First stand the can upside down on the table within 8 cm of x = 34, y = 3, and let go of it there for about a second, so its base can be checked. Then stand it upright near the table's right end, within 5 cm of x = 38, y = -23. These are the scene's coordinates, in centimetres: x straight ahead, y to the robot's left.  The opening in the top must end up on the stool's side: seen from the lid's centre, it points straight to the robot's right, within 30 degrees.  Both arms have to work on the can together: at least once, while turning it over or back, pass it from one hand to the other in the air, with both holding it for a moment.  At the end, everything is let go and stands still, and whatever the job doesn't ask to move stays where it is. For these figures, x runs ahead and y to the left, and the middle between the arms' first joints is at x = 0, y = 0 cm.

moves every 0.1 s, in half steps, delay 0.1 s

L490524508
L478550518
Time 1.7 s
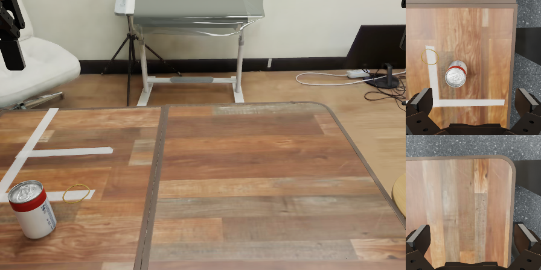C534 R564542342498600501500501400085e568459223 L440545339498600498500498400085e442457223

L470576523501498497500
L459598524
L455608523
L461586517
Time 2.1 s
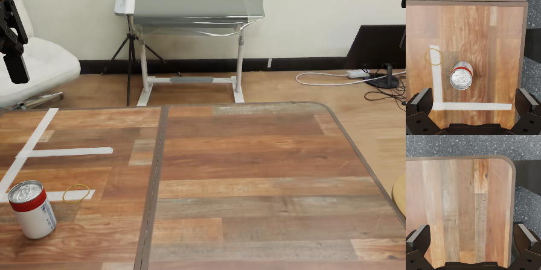C534 R564542342498600501500501400085e568459223 L437555343500600500502500400085e442455229

L465584516
L465586516
L463590516
L466580511
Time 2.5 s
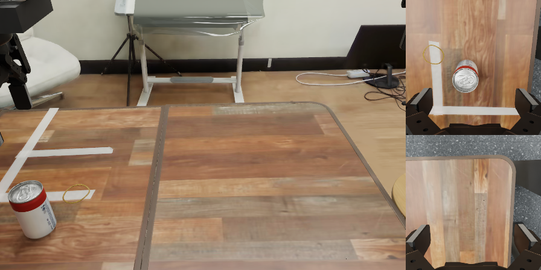C534 R564542342498600501500501400085e568459223 L433566346500600500502500400085e441452238

L469574508498502501500
L473566507
L475558506
L478552503
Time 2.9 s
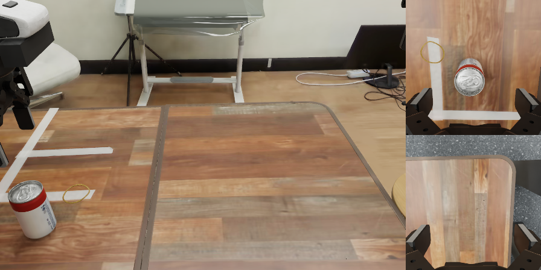C534 R564542342498600501500501400085e568459223 L431575348500600500502500400085e441451247

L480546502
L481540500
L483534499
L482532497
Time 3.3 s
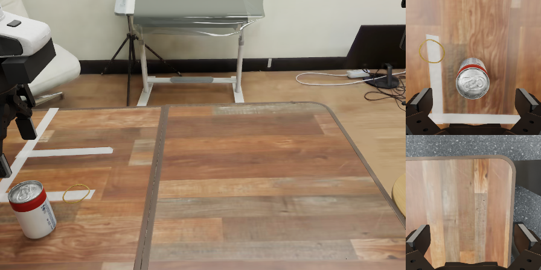C534 R564542342498600501500501400085e568459223 L430580349500600499502499400085e440450253

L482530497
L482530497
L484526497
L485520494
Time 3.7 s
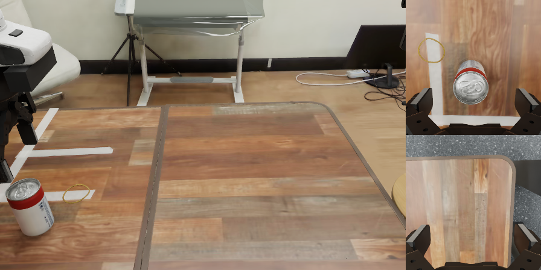C534 R564542342498600501500501400085e568459223 L429582350500600499502499400085e440450255

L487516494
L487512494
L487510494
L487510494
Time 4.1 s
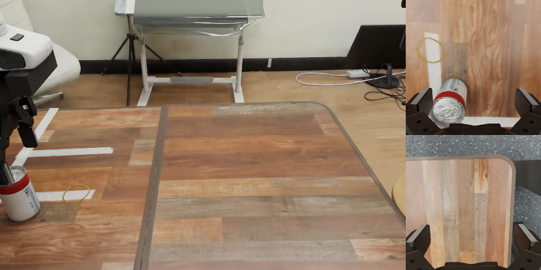C534 R564542342498600501500501400085e568459223 L429583350500600499502499400085e440450257

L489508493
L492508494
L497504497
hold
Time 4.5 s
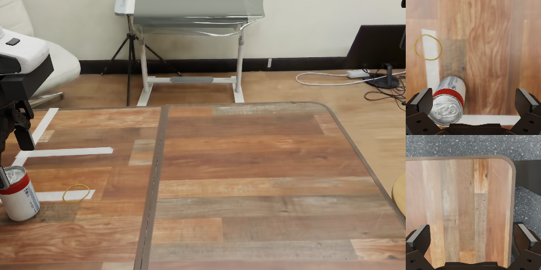C534 R564542342498600501500501400085e568459223 L427584349500600499501499400085e440450257

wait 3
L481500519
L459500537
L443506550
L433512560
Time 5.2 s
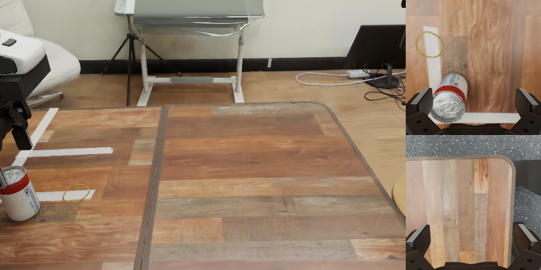C534 R564542342498600501500501400085e568459223 L424584351500600500501500400085e439450260

L445528556
L459542547
L476562535
L487574525
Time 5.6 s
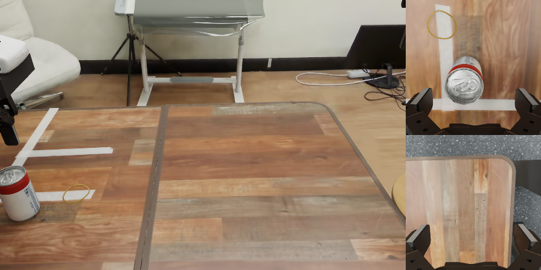C534 R564542342498600501500501400085e568459223 L416588357499600500501500400085e437451269

L495580518
L499580515
L501568515
L503556516
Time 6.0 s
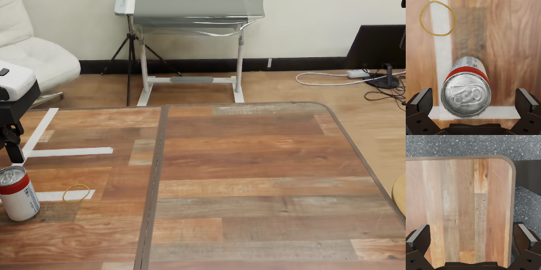C534 R564542342498600501500501400085e568459223 L415600357499600499500499400085e436454279

L503538516
L504524518
L506512517
L508504516
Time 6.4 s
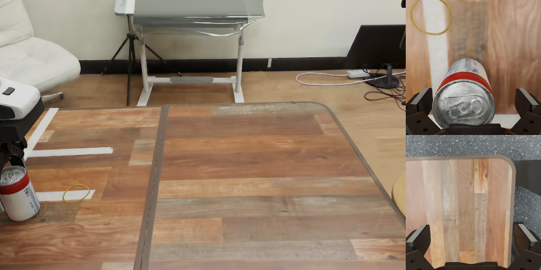C534 R564542342498600501500501400085e568459223 L415605357499600499501499400085e436455285

L508500516
L509500514
L508500512501498497460
L507500508501498497460
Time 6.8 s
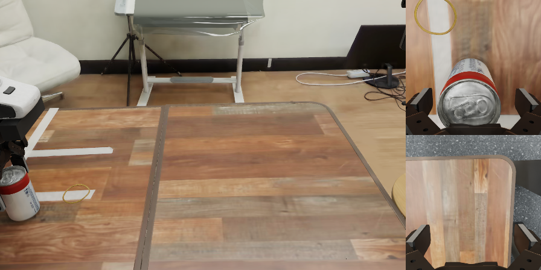C534 R564542342498600501500501400085e568459223 L415604359499600500501500400082e436456286

L505500503499498498460
L503498501500500500460
L499498498500500500460
L501496497500500500460
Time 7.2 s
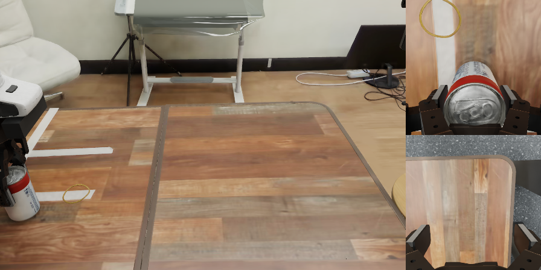C534 R564542342498600501500501400085e568459223 L416604359500600500502500400050e436456286

L503480497500500494460
L505464496500498487460
R477504507500498513500 L513436496499496477460
R454510515499498523500 L520410496499496471490
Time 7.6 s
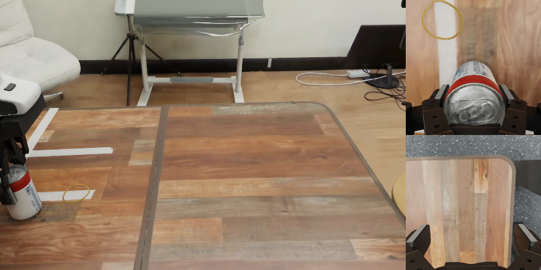C534 R564542342498600501500501400085e568458223 L417603360504600500503500400050e436455284

R428516524499496536500 L526398496499496465490
R412522533499496542500 L532396494500496462490
R416524534500496540500 L530410490501496466490
R413526537499494540500 L534420489501496464490
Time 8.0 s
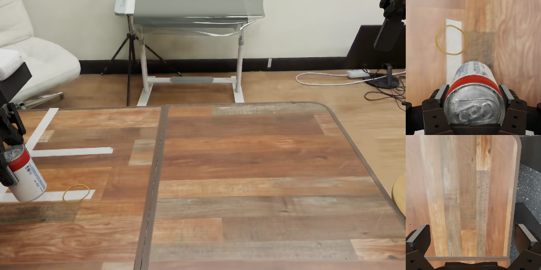C534 R553543344480598501501501400085e571457226 L421592361522598500506499400050e436453278

R409526538499494542500 L538424488500494460490
R417524536500496540500 L535432486498496463490
R416524538500496540500 L536430488498496461490
R411524538501496542500 L539428489499494458490
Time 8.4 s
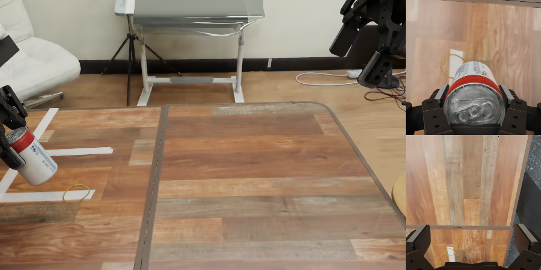C534 R540546348461592500503501400085e575455233 L427584361539592500508497400050e436452273

R419524535502496537500 L537432490498494461490
R415524536502496539500 L539432491497494459490
R413524535500496540500 L543430490497496459490
R419522535502496537500 L541434491498496461490
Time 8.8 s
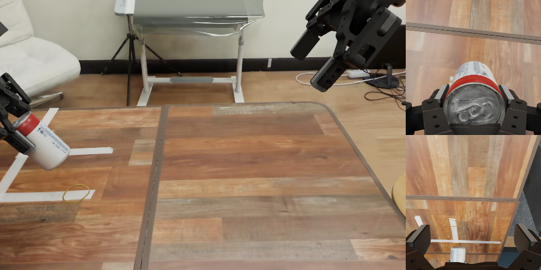C534 R527548351443582499504502400085e577453241 L433576361556583501510494401050e435452272

R417524536502496537500 L545436489497496459490
R412524539502498539500 L547436491496496457490
R420522537504498537500 L543440490497496459490
R415524536504498537500 L546442491495496460490
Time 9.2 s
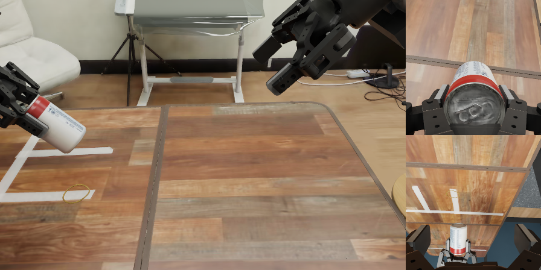C534 R514549354427569498506503400085e576451250 L441568361571570502511491401050e434452272

R413524537504498537500 L548444493494498458490
R419522535503498535500 L544450492495498460490
R414522533502498539500 L546452493494498456490
R411518529504496543500 L546452493493498454490
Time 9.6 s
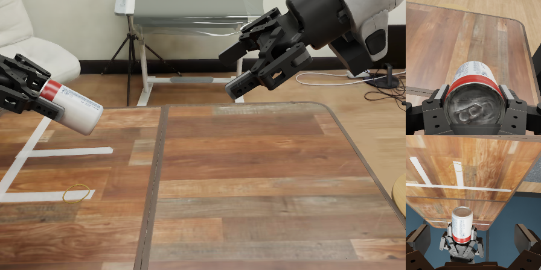C534 R502551357416554499505506400085e573451261 L449562361583555502511487401050e434452274

R427516526504496537500 L537460492493498460490
R434516524504496537500 L534464493493500460490
R440512522504498537500 L532466494493500460490
R444508521504498537500 L527466493495500460490
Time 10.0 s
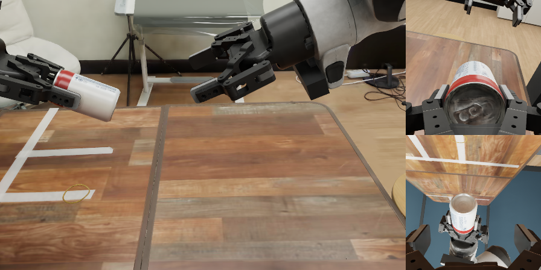C534 R491552358407537498505508400085e567451270 L456558361592538502509483402050e433454278

R449510519503498535500 L523472494493500460490
R458510518502498533500 L517476494494500462490
R463510516504500530500 L513478494495500466490
R471510516502500527500 L510480492496500470490
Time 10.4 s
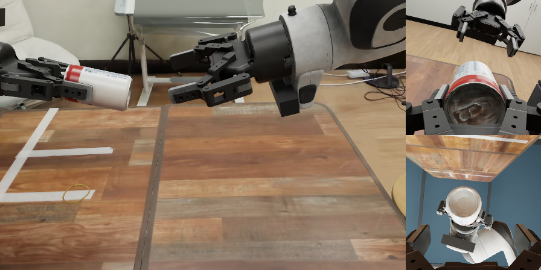C534 R485552359402521498504509401085e562453278 L460556361598522503507479402050e431456284

R477508514503500522500 L506480492496502476490
R479506513503500522500 L504480492496502474490
R481504513504502526500 L506478492495502472490
R479504513503502528500 L506478494494502468490
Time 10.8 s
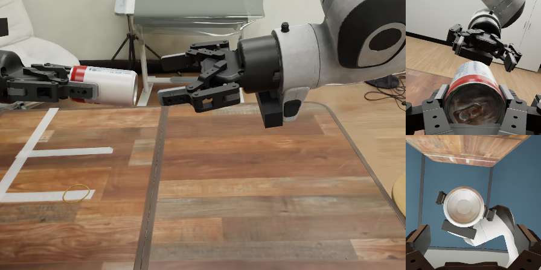C534 R481552359401511498504511401085e559455284 L462555361599511503505478403050e430458289

R485506513504502524500 L504482492496502474490
R492508513503502516500 L500486494496502480490
R496508514503502509500 L498486492498502488490
R500504513502502506500 L496482493499502492490
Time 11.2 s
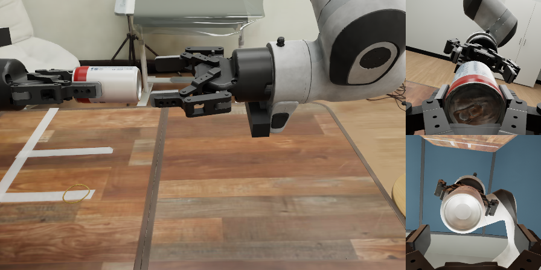C534 R480553359400503498502512401085e556456288 L463555362600503503504476403050e429460293

R499500511 L495478491500504494490
R499500511 L497478491500504494490
R501502508 L497482491498502494490
R500504506 L498490492
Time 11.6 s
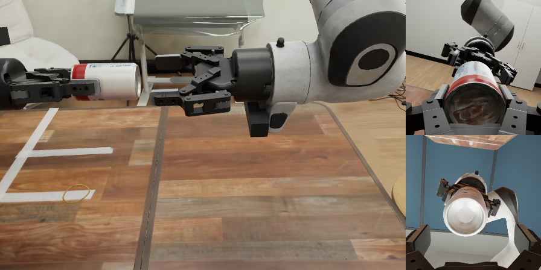C534 R480552361400501499502512401085e556457289 L463553361600500503503476403050e428460293

R499504503 L500496494
L500498494
L503500495
L503500495
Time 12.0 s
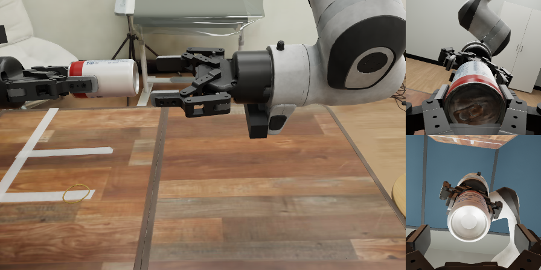C534 R480553361400500499501512401085e555457290 L462553361600499503502476403050e428460293

L503500495
L503500495
hold
hold
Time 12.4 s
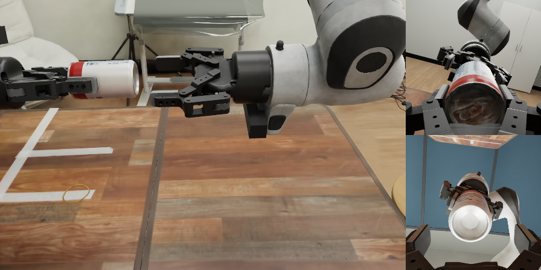C534 R479553361400500499502512401085e555457290 L462553361600500502502475403050e428460293

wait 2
R471498501
R442498502
R434500503499498498500
R429508502
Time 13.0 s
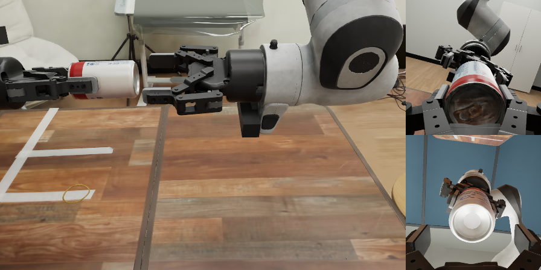C534 R474551361400498499501513401085e554458290 L463553360600499502502475403050e428460293

R434514503500498494500
R454516507498498494500
R473516507498500494500
R488516508498500492500
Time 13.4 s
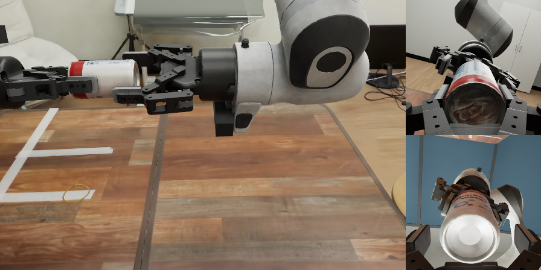C534 R467551360400498497503513401085e552458291 L463552360600499502502475403050e428460292

R497514509498502492500 L499504503
R496512508498502494460 L499504503
R496512508498500494460 L499504503
R496510506496500495460 L499504503
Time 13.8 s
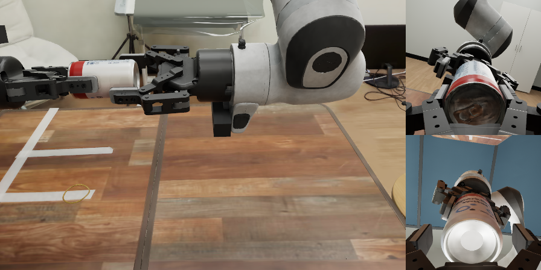C534 R467552361400499497502513401072e551458291 L463552360600499502502475403050e428460292

R497508503497500497460
R498504501499500498460
R500502500499500498460
R503500501500500500460
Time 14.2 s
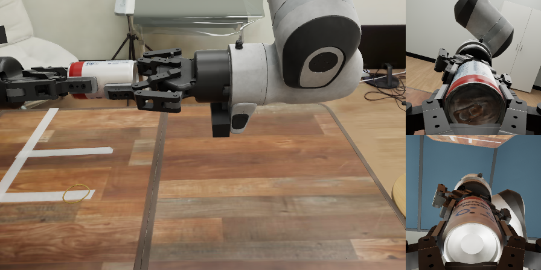C534 R466553361400501497503512401050e551459291 L462553360600500502502475403050e428460292

R503500501500500500460
R503500501500500500460
hold
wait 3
L500500500500502500535
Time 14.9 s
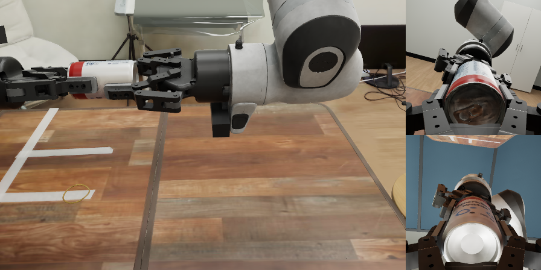C534 R466553361400501497503512401050e551459291 L462553360600500502502475403050e428460292

L500500500500502500535
L491500499500502500535
L479500501500502500528
R507494496 L454500500500500500519
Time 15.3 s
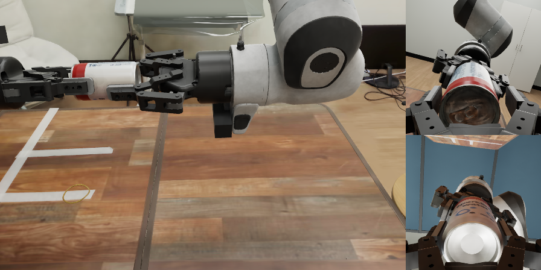C534 R467554362400501498502512401050e551459292 L463553360600500502502475403075e428460292

R515492495 L429500502500500500510
R523494494499498492490 L418498502
R533496491498498482490 L421500503
R542500486498498467490 L433504501501500502500
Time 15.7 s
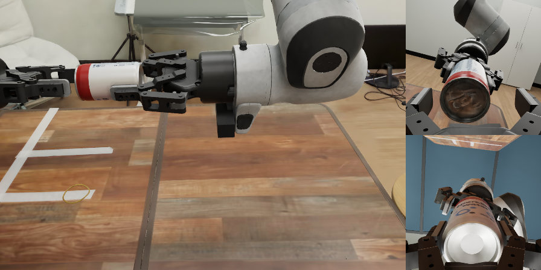C534 R469555363400505498502511401050e552458290 L454552360600501503503475403085e426460292

R548498480497498459490 L447508499500502506500
R551496469497498453490 L456510493499502515500
R552500460496500451490 L459512490499502521500
R549508450496500449490 L462518487499500536500
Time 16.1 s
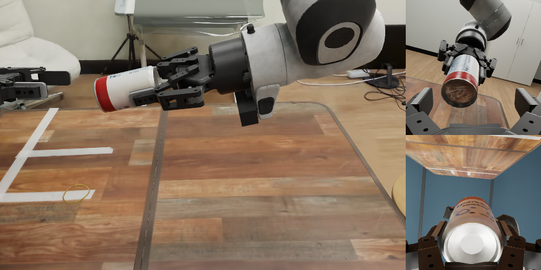C534 R475558364404528498504508400050e556455284 L448554359600506502503475403085e425460291

R547514445496500449490 L464518487500500546500
R542522442496500449490 L469514483500498552500
R539526441498502448490 L475510476500498557500
R538530441497502446490 L482512472500498557500
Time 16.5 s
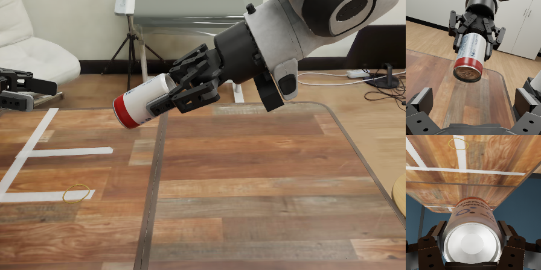C534 R481562360415552498505504400050e560452276 L443558358596530500508476403085e427457285

R538532443497502446490 L487514468502496556500
R539532445497502446490 L489518468502496556500
R539534447500504448490 L491520467502496556500
R538538450500504448490 L491522467501496554500
